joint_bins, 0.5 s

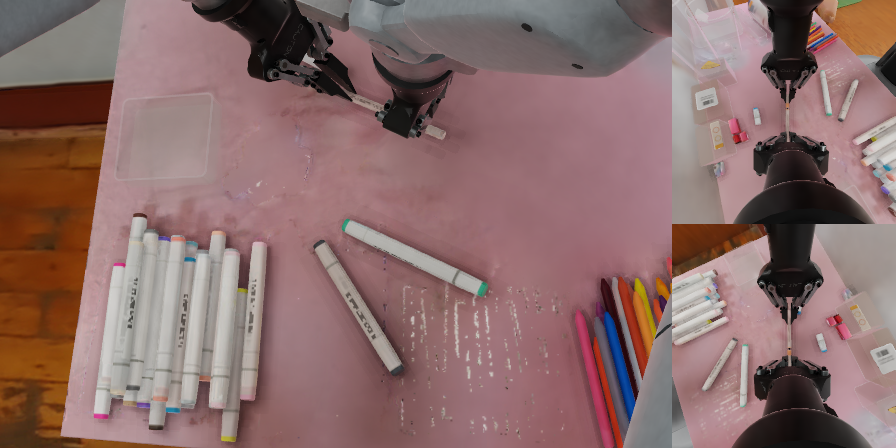R joints 18 75 -98 68 82 -35 -9, 484 -24 35, 6 17 -98, 91 -42 -2, 8. L joints -8 -76 80 -39 -26 -11 56, 520 54 35, -17 -36 -92, -91 42 0, 8. Camera 152 -201 855, 26 29 -92, 8 -96 -28

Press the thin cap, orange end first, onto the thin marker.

129 135 116 123 140 139 132 0 133 122 127 140 127 121 129 0
